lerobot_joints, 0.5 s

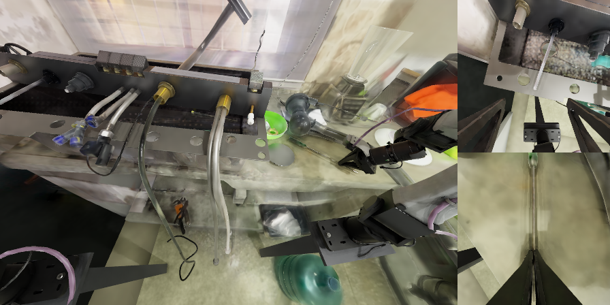R joints -49 102 46 -37 -29 -95, 226 -528 19, 34 35 -87, 72 -70 -1, 2. L joints 14 74 90 -80 6 11, 271 442 314, 45 -1 -89, 1 -100 2, 90. Camera -17 -15 463, 59 -13 -80, -13 -99 6
{"right_j1.pos": -48.9, "right_j2.pos": 101.8, "right_j3.pos": 45.6, "right_j4.pos": -36.6, "right_j5.pos": -29.3, "right_j6.pos": -95.2, "right_grip.pos": 3, "left_j1.pos": 13.6, "left_j2.pos": 74.5, "left_j3.pos": 90.4, "left_j4.pos": -80.0, "left_j5.pos": 6.4, "left_j6.pos": 11.3, "left_grip.pos": 100}

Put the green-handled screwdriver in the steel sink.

{"right_j1.pos": -56.4, "right_j2.pos": 94.7, "right_j3.pos": 48.1, "right_j4.pos": -51.9, "right_j5.pos": -28.0, "right_j6.pos": -109.2, "right_grip.pos": 0, "left_j1.pos": 13.6, "left_j2.pos": 74.5, "left_j3.pos": 90.4, "left_j4.pos": -80.0, "left_j5.pos": 6.4, "left_j6.pos": 11.3, "left_grip.pos": 100}
